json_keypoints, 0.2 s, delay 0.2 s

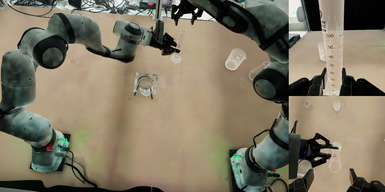R 521 -110 446, 0 0 -100, 19 -98 0, 70. L 519 -110 258, -1 -93 -38, -100 1 0, 30. Camera -230 22 1211, 43 2 -90, 9 -100 2
{"right": {"points": [521.3, -109.4, 565.7, 512.4, -65.2, 445.6, 529.9, -153.9, 445.8]}, "left": {"points": [520.4, 1.6, 303.4, 494.0, -109.2, 258.1, 544.2, -109.8, 258.1]}}

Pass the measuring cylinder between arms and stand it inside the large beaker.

{"right": {"points": [517.1, -115.4, 529.1, 508.4, -71.7, 409.0, 525.8, -159.7, 409.2]}, "left": {"points": [520.8, 1.7, 302.5, 509.5, -109.2, 256.8, 529.7, -109.4, 256.9]}}
